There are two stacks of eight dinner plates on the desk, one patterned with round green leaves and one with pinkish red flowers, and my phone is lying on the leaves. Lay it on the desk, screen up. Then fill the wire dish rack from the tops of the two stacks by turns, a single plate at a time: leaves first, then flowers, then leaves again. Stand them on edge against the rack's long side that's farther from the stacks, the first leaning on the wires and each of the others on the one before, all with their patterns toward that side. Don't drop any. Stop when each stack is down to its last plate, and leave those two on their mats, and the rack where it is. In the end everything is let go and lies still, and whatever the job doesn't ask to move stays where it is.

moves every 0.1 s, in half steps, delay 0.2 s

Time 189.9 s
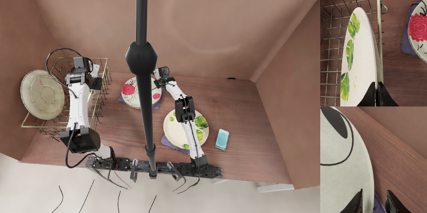C557 R505720456474570567583481552020 L416660396484579559598521498003

L502504500
L502506498
L502506498
L502504498
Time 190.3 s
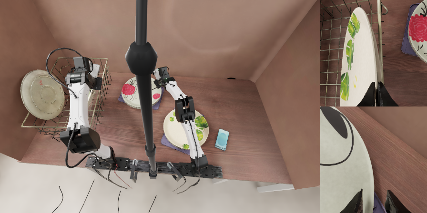C557 R505720456474570567583481552020 L416660396484579559598521499003

hold
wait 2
L504506500
L506512499500500502498
L508514499
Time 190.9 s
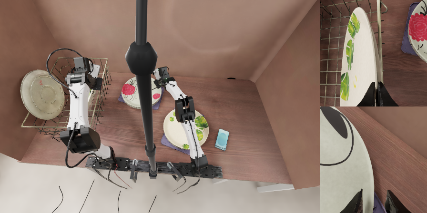C557 R505720456474570567583481552020 L416661396484580558598521498003

L506510497
L502506496503498506498
L501504494503496508498
L503508494503496506498
